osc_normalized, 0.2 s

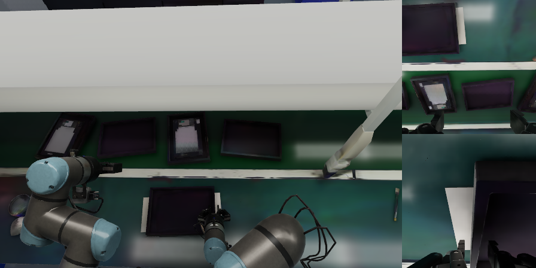R 357 16 39, 70 3 -71, -4 100 0, 35. L 371 369 440, 49 1 -87, 0 100 1, 88. Camera 2 3 1223, 53 6 -84, 3 -100 -5

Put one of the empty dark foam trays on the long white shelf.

[0.000, 0.000, 0.000, 0.000, 0.000, 0.000, 1.00, 0.000, 0.000, 0.000, 0.000, 0.000, 0.000, -1.00]
